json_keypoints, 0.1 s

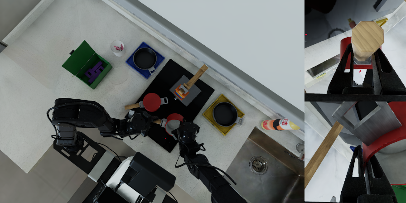R 344 -50 132, 55 29 -78, -81 42 -41, 4. L 278 55 106, 61 -48 -63, 79 28 55, 21. Camera 235 47 900, 14 9 -99, 56 -83 0
{"right": {"points": [277.6, -84.4, 225.9, 353.4, -55.0, 136.8, 334.2, -44.9, 127.0]}, "left": {"points": [204.2, 111.9, 181.5, 293.6, 60.6, 116.8, 261.5, 49.1, 94.4]}}

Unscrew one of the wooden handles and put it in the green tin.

{"right": {"points": [277.6, -84.6, 224.7, 351.9, -54.3, 134.8, 335.7, -45.8, 126.6]}, "left": {"points": [204.1, 114.0, 182.7, 285.1, 59.7, 112.0, 269.3, 54.1, 101.1]}}
